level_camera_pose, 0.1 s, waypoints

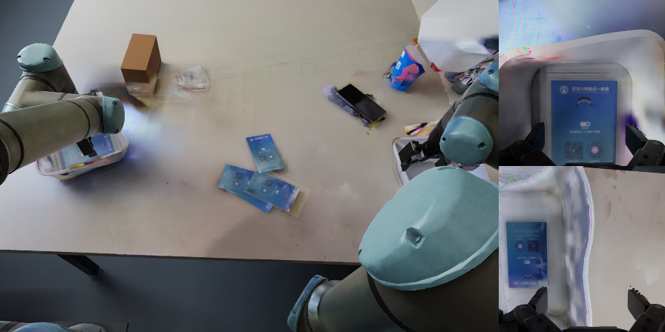R 473 710 429, 0 100 0, -100 0 -4, 87. L -407 821 543, 0 100 -1, 43 -1 -90, 87. Camera 858, 5 86 51, 100 -6 0
R618678357500600500400500496087 L398705386500600499543499410087

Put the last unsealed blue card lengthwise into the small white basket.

R618678357501600500400501495088 L400697386500600500543500410088
